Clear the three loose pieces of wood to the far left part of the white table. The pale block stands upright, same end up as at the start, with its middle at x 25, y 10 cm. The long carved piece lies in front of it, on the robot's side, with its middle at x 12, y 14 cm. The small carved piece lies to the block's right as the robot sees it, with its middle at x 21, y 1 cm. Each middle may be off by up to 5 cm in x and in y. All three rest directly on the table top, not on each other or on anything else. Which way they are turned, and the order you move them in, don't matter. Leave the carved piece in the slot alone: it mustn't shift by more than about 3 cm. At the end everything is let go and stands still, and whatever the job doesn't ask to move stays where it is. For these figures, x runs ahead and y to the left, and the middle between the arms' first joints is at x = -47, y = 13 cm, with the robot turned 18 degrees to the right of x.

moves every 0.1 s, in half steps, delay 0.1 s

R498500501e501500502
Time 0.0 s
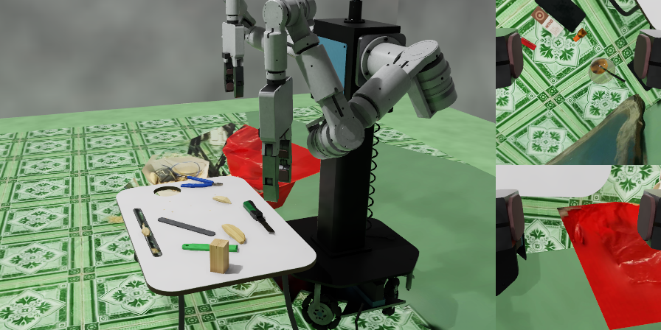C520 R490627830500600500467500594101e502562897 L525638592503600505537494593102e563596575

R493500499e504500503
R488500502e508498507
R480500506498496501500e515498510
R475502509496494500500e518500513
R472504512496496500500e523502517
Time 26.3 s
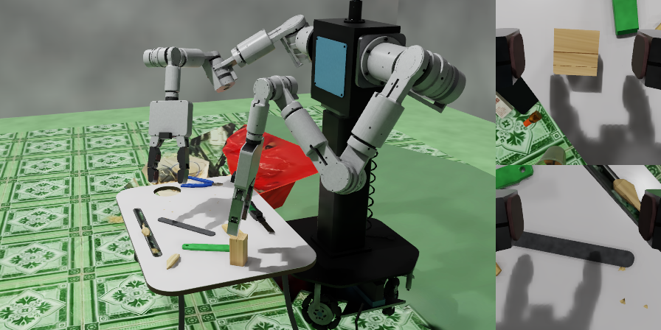C520 R434681713495592462408511538101e469596829 L497695653483598504527501596083e569640615

L504526500500506500500
L504526500500504500500
L504526498
L502526499
L502526499
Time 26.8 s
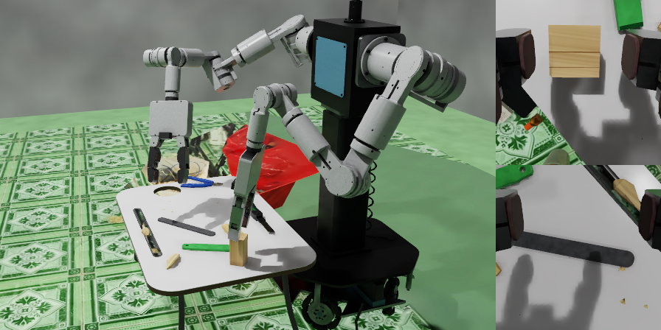C520 R434681713495592462408511538101e469596829 L498702654483598505530500595084e572642614

L502526499e517516511
L502526499e516516514
L501526502
L502526499
L502526499
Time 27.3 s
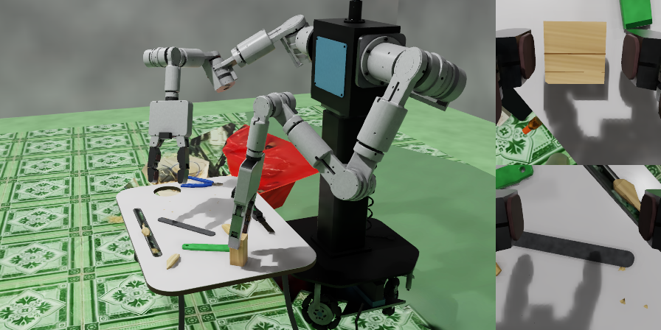C520 R434681713495592462408511538101e469596829 L498708653483598505530500595084e576645615

L502520499500502500485
L502514499500502500485
L500508500500500500481e507510517
L500504500500500500482e506508520
L502502504
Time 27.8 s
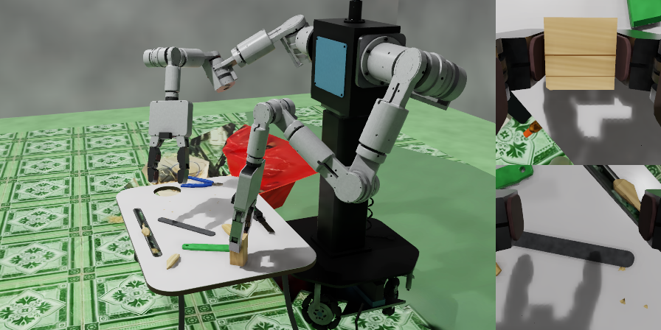C520 R434681713495592462408511538101e469596829 L498712653483598505531500595051e578647616

hold
hold
hold
L500488500
L500476500
L498482501
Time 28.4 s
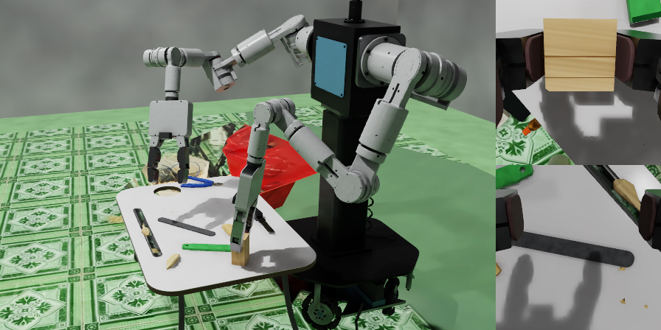C520 R434681713495592462408511538101e469596829 L499711653484599505531500595052e578647617

L498482501
L498474501
L496482502
L498482501
L500476500
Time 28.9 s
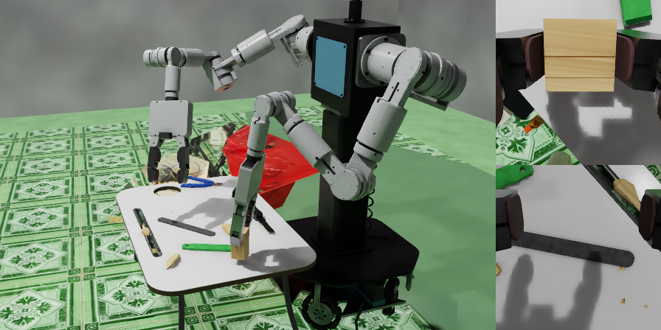C520 R434681713495592462408511538101e469596829 L499706653484599505531500595052e575645618

L498484501
L498482501
L500474500
L498482501
L498496501
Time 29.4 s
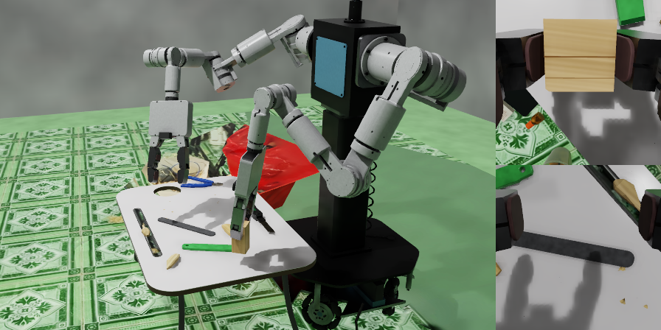C520 R434681713495592462408511538101e469596829 L499700653483598505531500595052e573644618

hold
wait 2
L492500497498498501500e496496502
L475502491497496499500e487490500
L454504481497494499500e476478497
L432502470498490501500e468470494
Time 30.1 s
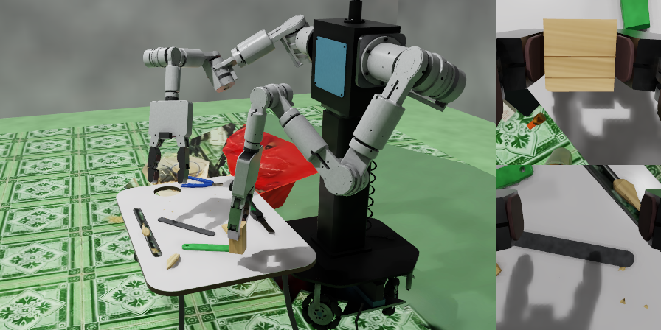C520 R434681713495592462408511538101e469596829 L493701651484599503528502596052e569640618

L418502464498488501500e460462496
L409502455497486499500e453454497
L405502448497484499500e451446496
L406498445498482501500e453444497
L410496445500482500500e456442498
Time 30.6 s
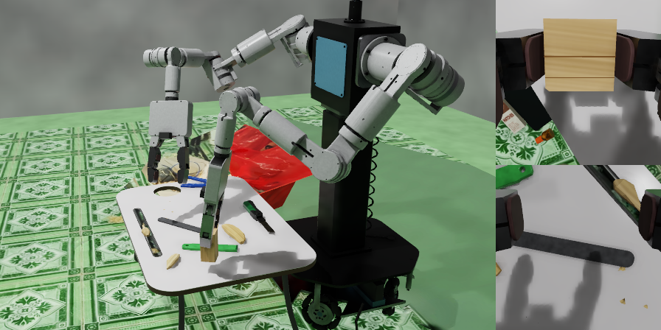C520 R434681713495592462408511538101e469596829 L469702639483599499514503599052e559629617

L419496448503484501500e459442499
L429494451503486501500e465446498
L444494457500488500500e469450501
L455492465501490502500e476458501
L471496475503492501500e484470499
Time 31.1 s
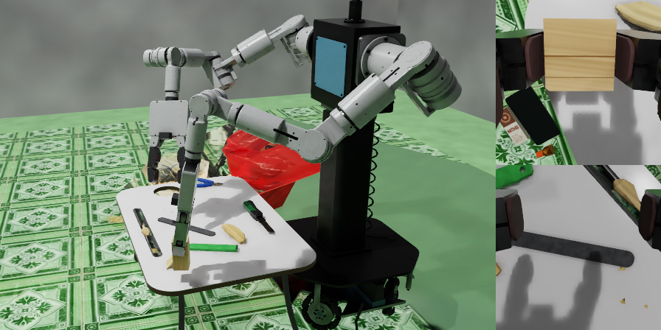C520 R434681713495592462408511538101e469596829 L452701627483598499501502600052e550616617

L485498485e491480500
L495498494e496490500
hold
hold
hold
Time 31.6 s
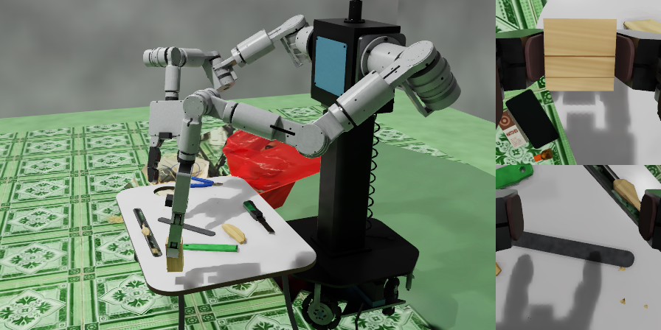C520 R434681713495592462408511538101e469596829 L450701625483598499500501600052e548613617

hold
L500510500
L500520500
L500524500
L500524500
L503522501e502498483
L502522499e502496478
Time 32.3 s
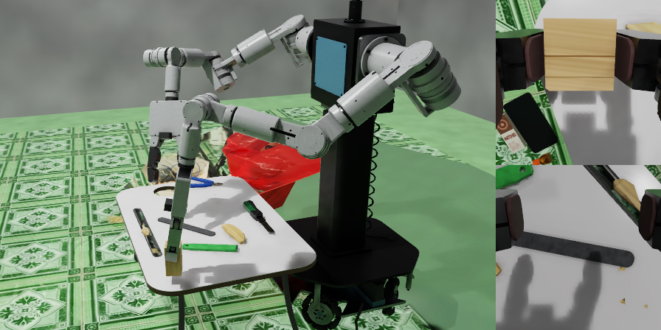C520 R434681713495592462408511538101e469596829 L449706627482598500500500600052e549614617

L500524496
L501524497
L502518499
L502514499
L500506500500498500533e498492488
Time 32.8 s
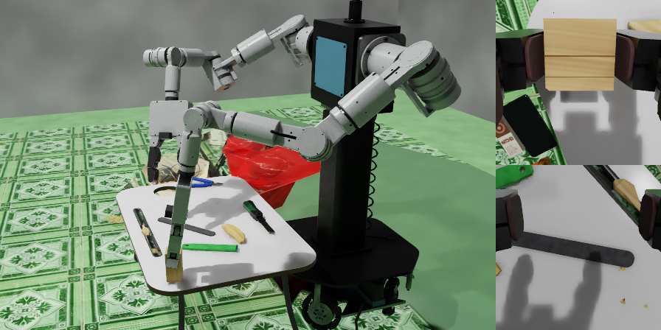C520 R434681713495592462408511538101e469596829 L449711626482598500500500600052e549614615

L500500500500498500533e496488484
L500496496499500498509
L499494498
L501484497
L500476500
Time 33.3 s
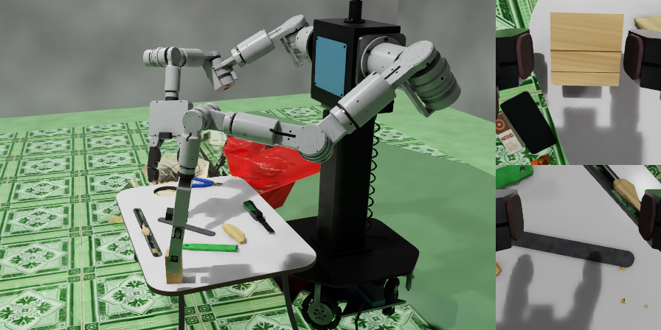C520 R434681713495592462408511538101e469596829 L450711625483599499499500600084e549612613

L497474499499500503517
L498474501501500502517e500488482
L500476500500500500505e495480482
L500472496
L498472496
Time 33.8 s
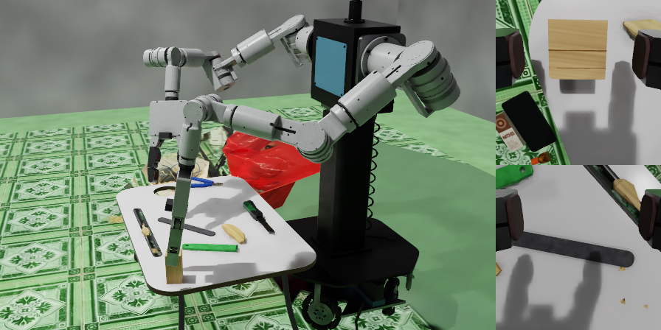C520 R434681713495592462408511538101e469596829 L450703626482598499500500600101e548610611

L497474499
L498474501
L500474500
L499474498
L497472499e494480489
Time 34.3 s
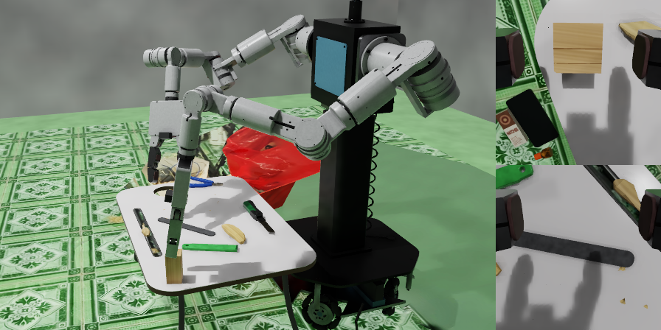C520 R434681713495592462408511538101e469596829 L450697626482598499500501600101e547607610

L498472501e494478489
L499474498
L499486498
L499496498
hold
